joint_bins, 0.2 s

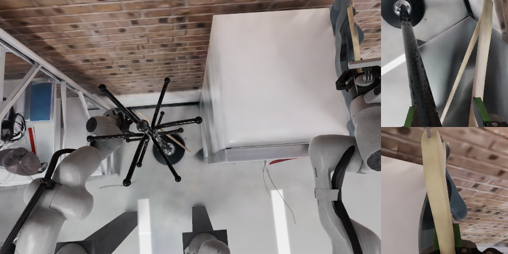R joints 75 -54 -87 -92 -66 148 -20, 641 -783 1684, 82 -28 -50, 0 -87 50, 14. L joints -23 71 1 -83 -58 157 -35, 623 39 950, 8 -37 -93, 91 -34 22, 63. Camera 380 -268 2419, 15 -1 -99, -7 -100 0

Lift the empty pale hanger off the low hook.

128 128 128 128 128 128 128 1 126 134 132 141 135 115 119 184
